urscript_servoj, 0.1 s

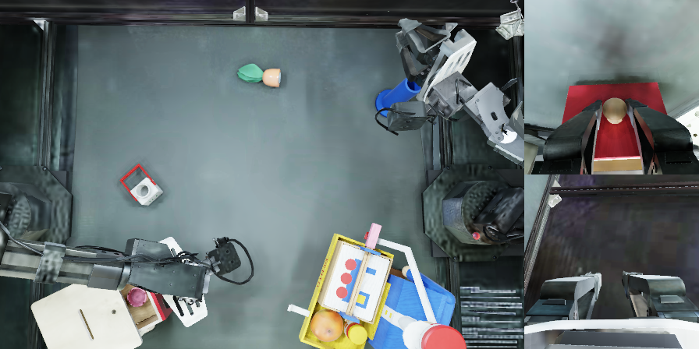R joints -42 -35 55 69 -15 -155, 281 -241 262, 80 53 -26, 21 15 97, 22. L joints -14 16 15 -14 75 -35, -133 166 56, -15 33 -93, -90 -43 -1, 23. Camera -7 3 835, 11 -4 -99, -1 -100 4
servoj([-0.7393, -0.6043, 0.9661, 1.2106, -0.2646, -2.7052]) # right
rq_move(170) # right
servoj([-0.2428, 0.2867, 0.2572, -0.2388, 1.3102, -0.6178]) # left
rq_move(164) # left

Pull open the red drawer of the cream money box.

rq_move(169) # right
servoj([-0.1899, 0.3561, 0.1406, -0.2165, 1.3480, -0.5938]) # left
rq_move(216) # left
